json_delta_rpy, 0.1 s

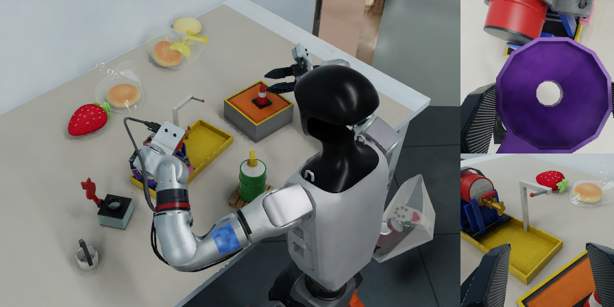R 355 -183 180, 63 76 -16, 77 -64 -2, 50. L 318 197 172, 48 -42 -77, -86 -42 -31, 68. Camera -424 649 1089, 52 -47 -72, -67 -74 0

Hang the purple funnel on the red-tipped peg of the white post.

{"left": {"position": {"x": -2.9, "y": -10.2, "z": 3.1}, "rotation": {"roll": 1.5, "pitch": -1.6, "yaw": -3.4}, "grip": 0.69}}
